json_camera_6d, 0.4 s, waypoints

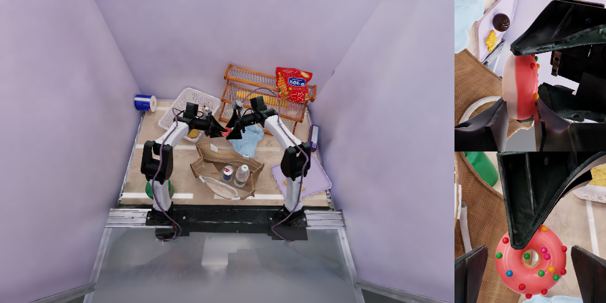R 2 -103 911, -97 22 12, -6 -67 74, 85. L -18 -98 911, 92 11 36, 33 -72 -61, 21. Camera 967, 5 -45 -89
{"right": {"position": [0.002, -0.103, 0.911], "rotation": [-0.246, -0.704, -0.666, -0.064, -0.674, 0.736], "gripper": 0.085}, "left": {"position": [-0.018, -0.098, 0.911], "rotation": [-0.196, -0.682, 0.704, 0.327, -0.723, -0.609], "gripper": 0.021}}

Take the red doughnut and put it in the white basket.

{"right": {"position": [0.006, -0.105, 0.912], "rotation": [-0.252, -0.705, -0.663, -0.061, -0.672, 0.738], "gripper": 0.085}, "left": {"position": [-0.018, -0.098, 0.911], "rotation": [-0.195, -0.685, 0.702, 0.326, -0.721, -0.612], "gripper": 0.002}}
